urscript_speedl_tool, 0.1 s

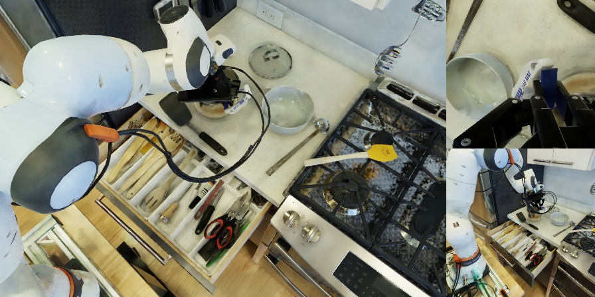R 13 798 573, 35 94 2, -92 34 20, 18. Camera 979, 0 89 46, 100 0 0

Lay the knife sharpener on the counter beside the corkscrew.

speedl(in_tool([0.086, -0.057, 0.090, 0.15, 0.16, 0.64]), a=5)
rq_move(255)
